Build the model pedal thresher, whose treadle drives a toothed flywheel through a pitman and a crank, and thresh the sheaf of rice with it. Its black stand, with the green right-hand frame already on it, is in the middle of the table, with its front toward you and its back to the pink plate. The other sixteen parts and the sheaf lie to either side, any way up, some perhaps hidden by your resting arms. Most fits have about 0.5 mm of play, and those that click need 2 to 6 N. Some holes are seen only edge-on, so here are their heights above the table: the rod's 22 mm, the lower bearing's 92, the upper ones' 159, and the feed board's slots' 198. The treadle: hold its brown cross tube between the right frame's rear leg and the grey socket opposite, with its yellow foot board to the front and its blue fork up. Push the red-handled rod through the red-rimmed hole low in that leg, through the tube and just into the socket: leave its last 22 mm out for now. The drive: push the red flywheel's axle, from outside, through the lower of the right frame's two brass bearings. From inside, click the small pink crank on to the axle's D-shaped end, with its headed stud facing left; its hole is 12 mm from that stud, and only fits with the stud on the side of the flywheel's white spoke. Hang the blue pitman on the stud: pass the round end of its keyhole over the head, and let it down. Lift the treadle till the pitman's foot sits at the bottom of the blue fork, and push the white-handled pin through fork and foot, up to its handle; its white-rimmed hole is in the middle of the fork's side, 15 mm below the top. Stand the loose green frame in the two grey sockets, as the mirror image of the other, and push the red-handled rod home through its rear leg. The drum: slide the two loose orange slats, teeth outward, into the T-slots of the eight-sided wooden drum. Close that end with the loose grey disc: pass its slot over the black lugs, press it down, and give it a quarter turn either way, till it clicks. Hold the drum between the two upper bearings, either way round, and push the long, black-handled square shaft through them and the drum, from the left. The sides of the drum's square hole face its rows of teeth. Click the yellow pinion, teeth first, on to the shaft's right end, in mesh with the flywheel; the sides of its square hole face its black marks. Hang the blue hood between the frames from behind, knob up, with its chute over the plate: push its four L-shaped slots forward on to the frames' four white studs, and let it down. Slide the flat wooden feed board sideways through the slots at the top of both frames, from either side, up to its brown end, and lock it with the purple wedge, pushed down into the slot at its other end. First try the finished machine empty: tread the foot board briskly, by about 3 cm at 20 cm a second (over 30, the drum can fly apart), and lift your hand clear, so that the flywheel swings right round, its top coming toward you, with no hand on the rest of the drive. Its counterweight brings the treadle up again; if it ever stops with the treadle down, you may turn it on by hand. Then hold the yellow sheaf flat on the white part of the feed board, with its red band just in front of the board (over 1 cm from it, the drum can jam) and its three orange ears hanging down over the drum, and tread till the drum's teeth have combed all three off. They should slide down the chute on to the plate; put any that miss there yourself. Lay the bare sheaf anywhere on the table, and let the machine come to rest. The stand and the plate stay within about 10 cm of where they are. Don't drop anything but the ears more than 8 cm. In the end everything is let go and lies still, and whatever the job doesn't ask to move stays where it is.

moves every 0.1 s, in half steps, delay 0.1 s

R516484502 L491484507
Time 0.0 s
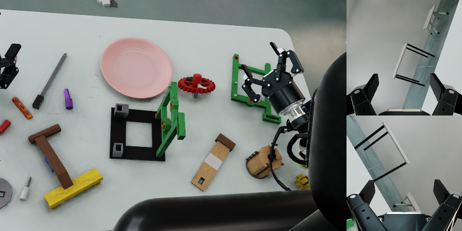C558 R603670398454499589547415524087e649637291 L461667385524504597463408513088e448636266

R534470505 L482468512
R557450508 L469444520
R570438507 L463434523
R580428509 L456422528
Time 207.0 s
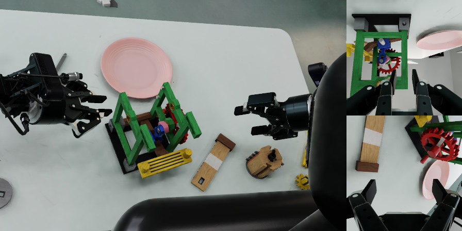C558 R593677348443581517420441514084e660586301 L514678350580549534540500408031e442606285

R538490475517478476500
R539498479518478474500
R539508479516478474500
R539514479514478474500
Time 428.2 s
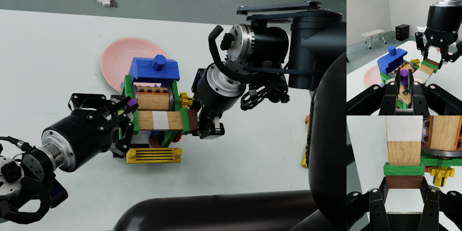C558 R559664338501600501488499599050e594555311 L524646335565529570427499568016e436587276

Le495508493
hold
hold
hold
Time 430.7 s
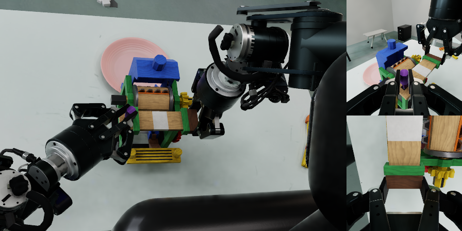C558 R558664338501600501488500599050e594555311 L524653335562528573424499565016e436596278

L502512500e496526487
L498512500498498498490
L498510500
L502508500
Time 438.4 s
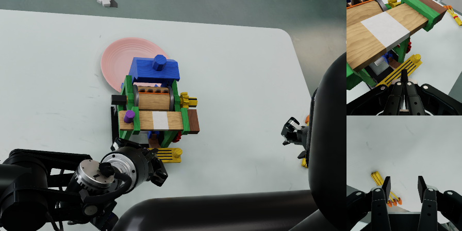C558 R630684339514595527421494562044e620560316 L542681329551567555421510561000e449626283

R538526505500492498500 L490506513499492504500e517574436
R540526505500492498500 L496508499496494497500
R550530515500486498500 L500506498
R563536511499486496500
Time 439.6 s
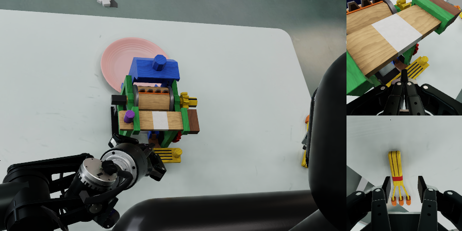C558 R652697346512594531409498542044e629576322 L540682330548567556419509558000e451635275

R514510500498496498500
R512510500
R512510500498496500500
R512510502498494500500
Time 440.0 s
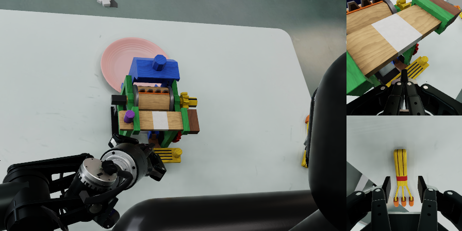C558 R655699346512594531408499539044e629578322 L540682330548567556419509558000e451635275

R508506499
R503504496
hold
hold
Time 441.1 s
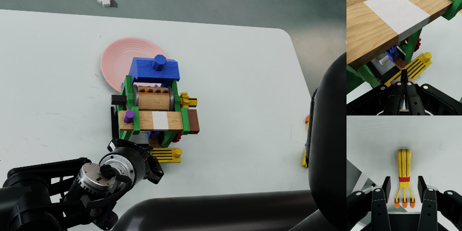C558 R656700346512594530407500538044e630579323 L540689330548567557419509558000e452637273

L498568500e517528476
L498560498e518528474
L495488495
L498412500
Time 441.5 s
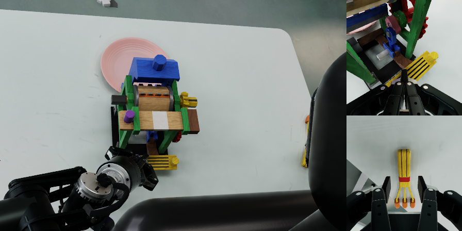C558 R656700346512594530407500538044e630579323 L540697329547568555419509558000e453640271

L503402506
L501434506
L499468504
L497486504
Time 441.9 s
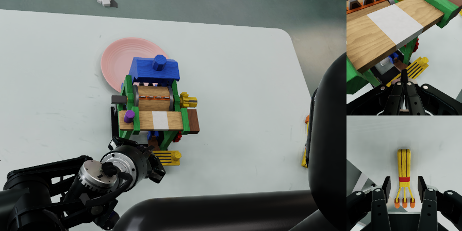C558 R656700346512594530407500538044e630579323 L541683330548567556419509558000e452638272

L498498502
hold
hold
hold
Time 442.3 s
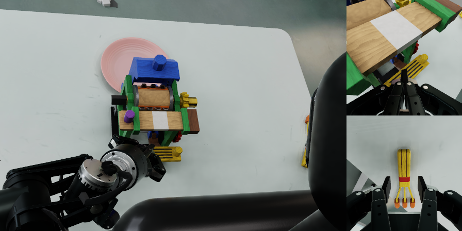C558 R656700346512594530407500538044e630579323 L540683330548567556419509558000e452638272

hold
hold
hold
hold
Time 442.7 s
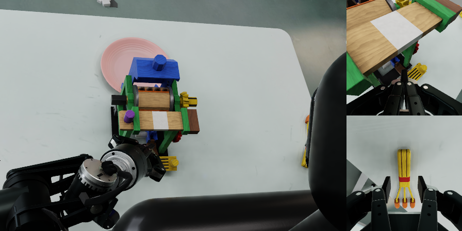C558 R656700346512594530407500538044e630579323 L540683330548567556419509558000e452638272

hold
hold
hold
hold
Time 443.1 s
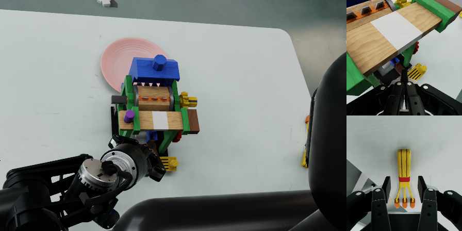C558 R656700346512594530407500538044e630579323 L540683330548567556419509558000e452638272

hold
hold
hold
hold
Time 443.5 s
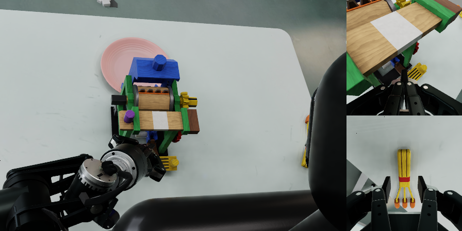C558 R656700346512594530407500538044e630579323 L540683330548567556419509558000e452638272

hold
hold
hold
hold
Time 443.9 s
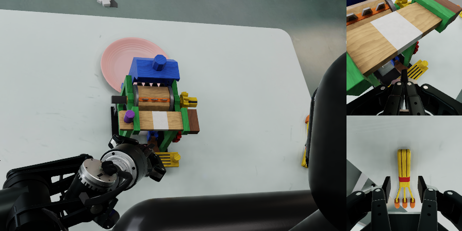C558 R656700346512594530407500538044e630579323 L540683330548567556419509558000e452638272

hold
hold
hold
hold
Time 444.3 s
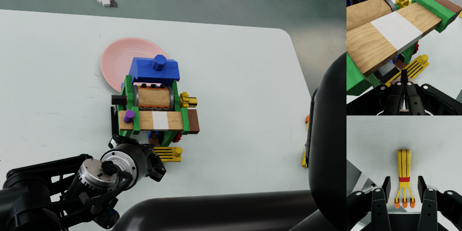C558 R656700346512594530407500538044e630579323 L540683330548567556419509558000e452638272

hold
hold
hold
hold
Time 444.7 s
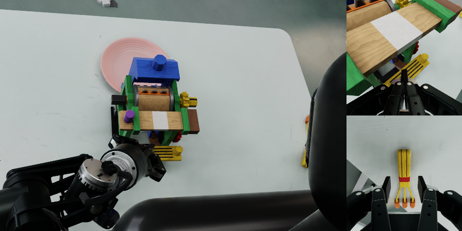C558 R656700346512594530407500538044e630579323 L540683330548567556419509558000e452638272

hold
hold
hold
hold
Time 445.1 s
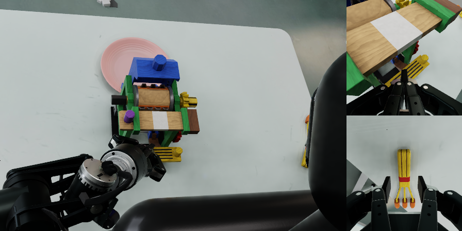C558 R656700346512594530407500538044e630580323 L540683330548567556419509558000e452638272

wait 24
R503516504
R505528509
R503522504
R501518504500498500500
R501520504
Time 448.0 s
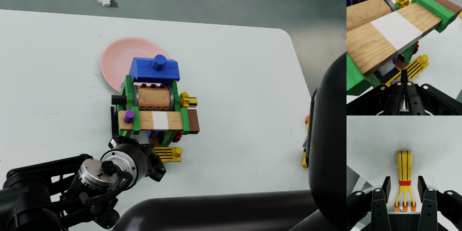C558 R657704348512594531407500537044e630584323 L540683330548567556419509558000e452638272

R501520504
R501516504
R501512504
R502512502
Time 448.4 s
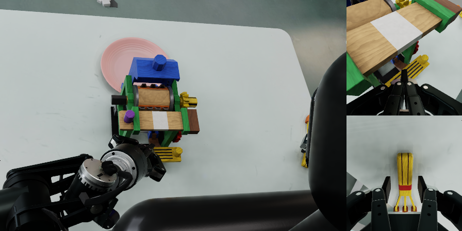C558 R657708348512594531407500537044e631587324 L540683330548567556419509558000e452638272

R499512504
R499514504
R499510504
R500504500498498500463
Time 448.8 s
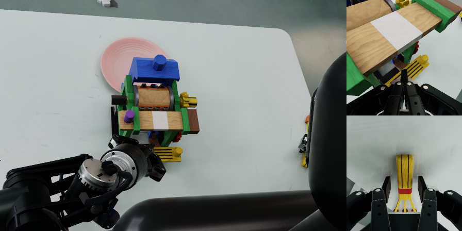C558 R657710349512594531407500537044e631589324 L540683330548567556419509558000e452638272

R500500500500498500463
R500500500500498498476
R500500500500500498487
R500500500500500500487
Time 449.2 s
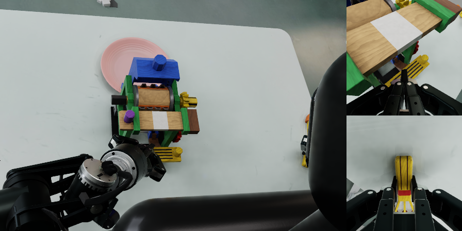C558 R657710349512594531407500536022e631589324 L540683330548567556419509558000e452637272

R500500500500500500487
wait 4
R500476500 L490492485495500495500
R498454500 L480486467489500490500
R483446508504506501490 L461482456486498486500
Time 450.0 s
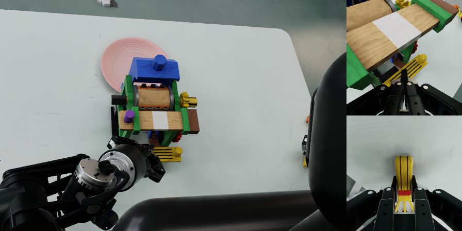C558 R657706349512595530407500536022e630586324 L539681327550567554420514558000e448635269

R470452510506512499490 L450480455484496484500
R468460510506512499490 L451484463487496488500
R455462508504510501490 L442488480495494493500e453438461
R442460508504510503490 L430488493499490494500e453430457
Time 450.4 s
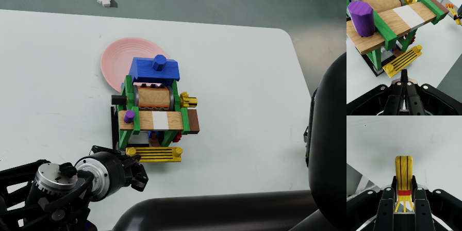C558 R652697349516593532411500545022e626576323 L530676321556566550420527554000e439625260

R434458509505510505490 L424490496500490498500
R435460505503508504490 L425494506504494503500
R433462503501504506490 L425498514507498507500
R433460505501502506490e487458480 L422502522509500511500
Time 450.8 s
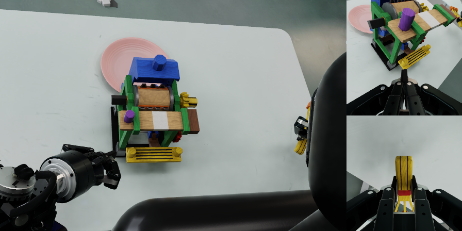C558 R639690350515593532414496551022e622567320 L516674322554564555418525552000e432613254

R432462499501502506490e489460478 L431502521508502513500
R430462499501500508490 L435502519508504513500
R434464497501498508490 L439500520506504513500
R434464495499498506490 L449500519504504513500
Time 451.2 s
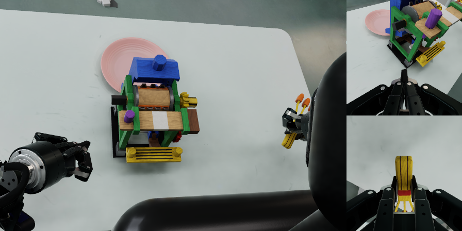C558 R626682349511594532415492551022e618560316 L503674326551565556418515556000e430604251

R433464491499496506490 L462498515503504510500
R430462493499494506490 L468498512503504508500
R433464489497492506490 L479498509501502506500
R433462489499490506490 L489500505
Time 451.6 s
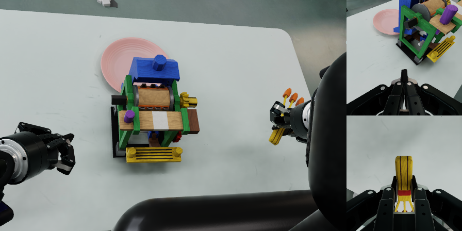C558 R612675347507595531413490549022e614553312 L497674328548567556419509558000e429601250

R435462487499490506490
R436464483497488506490
R436464481497488504490
R436462481499488504490
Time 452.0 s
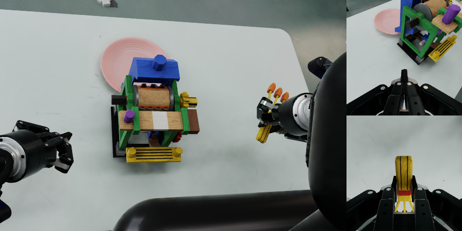C558 R600668343501596529411488543022e611547306 L497674328548567556419509558000e429600250

R436462479499484504490e494476469
R439464476498482502490e498478469
R439464476498482502490
R439464474500482500490
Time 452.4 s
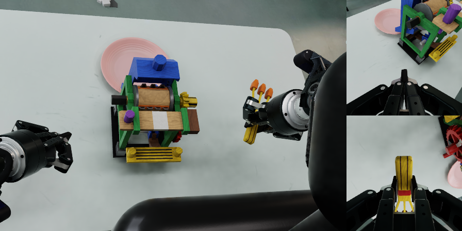C558 R587661338496596527407487533022e609543300 L497674328548567556419509558000e429600250

R441464472500480500490
R442466468500478498490e501486476
R464478483500488498490e511496491
R462480481500486500490
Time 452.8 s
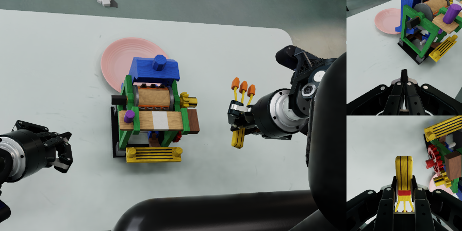C558 R577655333495596526403489522022e607540295 L497674328548567556419509558000e429600250

R449474473500480498490
R440470468501476496490
R437474471503474492490
R435480471503474492490e473500494
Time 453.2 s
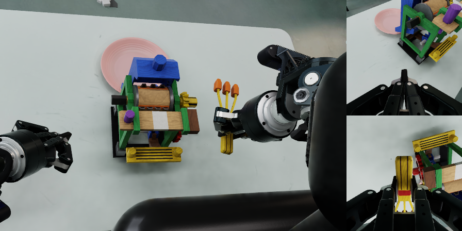C558 R566650326494597525401492507022e603539292 L497674328548567556419509558000e429600250

R437484471503476492490e476504501
R432496479501480494490
R429506488503484494490
R433512489501486492490
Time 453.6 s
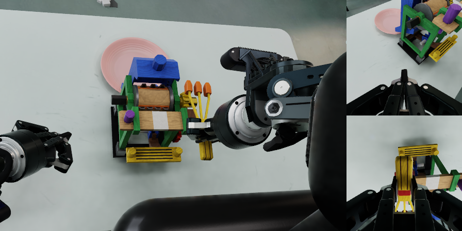C558 R553649322495596526400497492022e596540292 L497674328548567556419509558000e429600250

R461508493501492496490e472516516
R470514500e481518522
R469518506500500500490
R467518506
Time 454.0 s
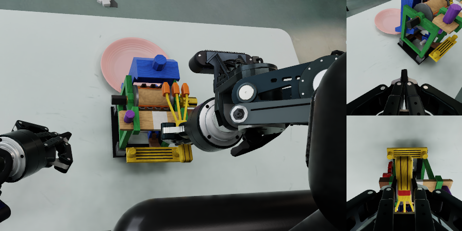C558 R545651322496596526401499489022e589543294 L497674328548567556419509558000e429600250

R473516502
R484510502
R490510503
R494512503
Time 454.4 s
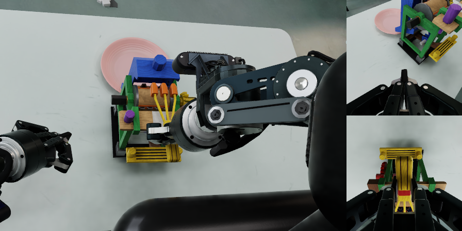C558 R542654322497596526401499489022e585545295 L497674328548567556419509558000e429600250

R495514505
R495514505502502500490
R493514505
R496514503e496514518
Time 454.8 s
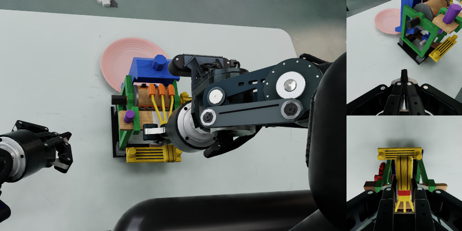C558 R541657323497596527401500489022e583547296 L497674328548567556419509558000e429600250

R497508504e502510516
R496502499
R496498501
hold
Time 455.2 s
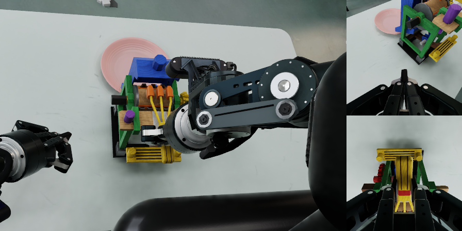C558 R541658323497596527401500490022e583548298 L497674328548567556419509558000e430602251

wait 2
R498500500500500498490 L522512503498498498500
R498500500502498498490 L544522506498496498500
R498506502 L568522503496496497500
R501510508 L579514499
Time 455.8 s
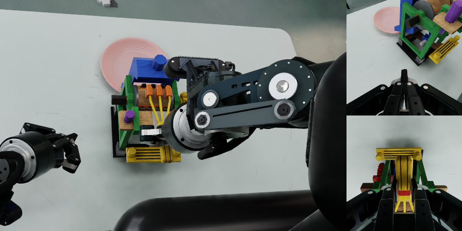C558 R540658324497596527401500489022e582548298 L503678329546569557417510555000e431608254

R501512510 L583510497499502496500
R499510506 L581506497
R499510504 L583500497
R501510504 L585496495
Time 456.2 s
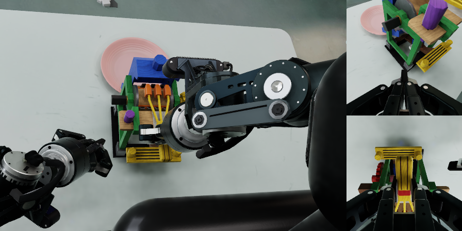C558 R540660325497596527401500489022e581550299 L518680329546569556417511555000e436621260

R499508504 L561496496
L555498499502504498500
L550502505
L552502505e531526537
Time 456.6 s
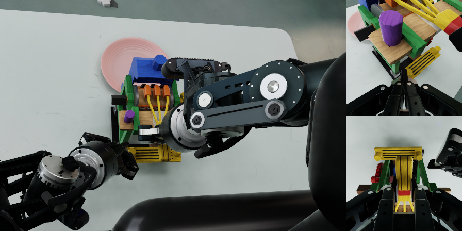C558 R540661325497596527401500489022e581550299 L529680329547568556418510556000e442629266

L542500504502502500500e526516534
L532498504
L526500503
L520504503
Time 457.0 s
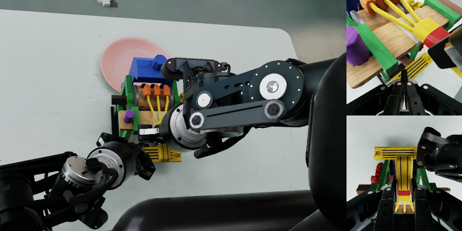C558 R540661325497596528401500489022e581550299 L535680330547568556418510557000e447633271

L518504502502502500500
L516502504
L516502504
L518502502
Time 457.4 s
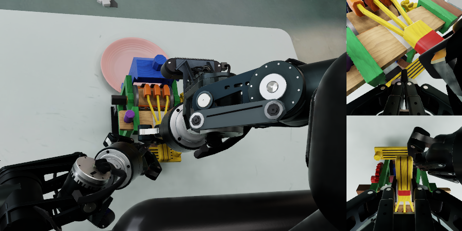C558 R540661325497596528401500489022e581550299 L538681330547567556419509557000e450635273

L514502502
L508500501e505500509
hold
hold
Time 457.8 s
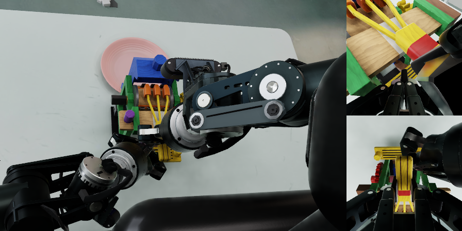C558 R540661325497596528401500489022e581550299 L540681331548568556419509557000e451636274

hold
hold
L500516500
L500532500
L501542496
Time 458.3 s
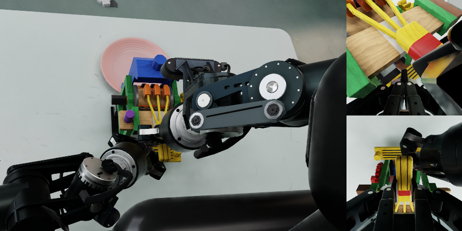C558 R540661325497596528401500489022e581550299 L540684331547567557419509557000e451636274

L503542496
L503554496
L500568498
L499566496
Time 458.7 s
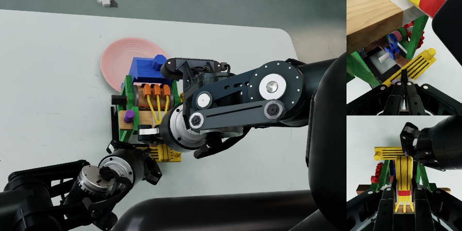C558 R540661326497596528401500489022e581550299 L541693331549566557419509558000e452638272

L493496493e502512482
L497418496e493498489
L506402503
L504432503
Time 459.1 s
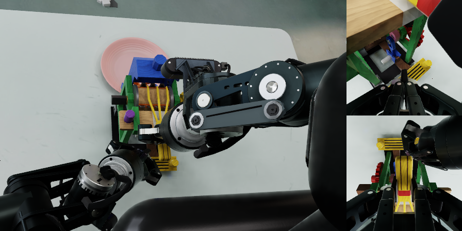C558 R540661326497596528401501489022e581550299 L540686330547568556419509557000e453639271

L502466502
L502486502
hold
hold
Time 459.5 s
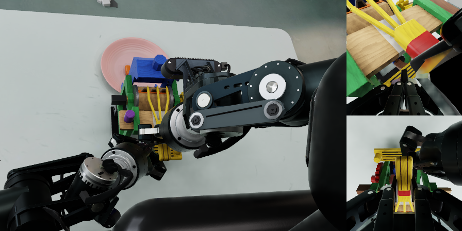C558 R540661326497596528401500489022e581550299 L540682331547568556419509557000e452638272

hold
hold
hold
hold
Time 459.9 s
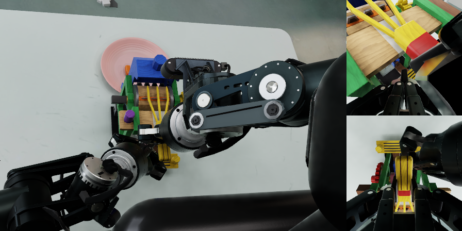C558 R540661326497596528401500489022e581550299 L540682331548568556419509557000e452638272

hold
hold
hold
hold
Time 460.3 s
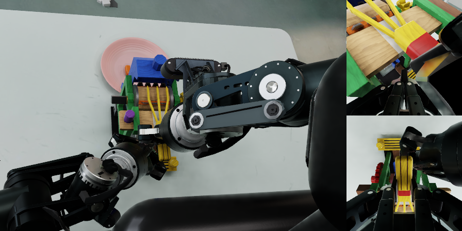C558 R540661325497596528401500489022e581550299 L540682331548567556419509557000e452638272

hold
hold
hold
hold
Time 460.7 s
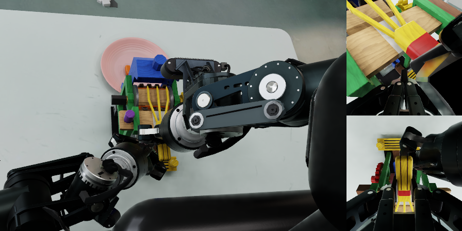C558 R540661325497596528401500489022e581550299 L540682331548567556419509557000e452638272

hold
hold
hold
hold
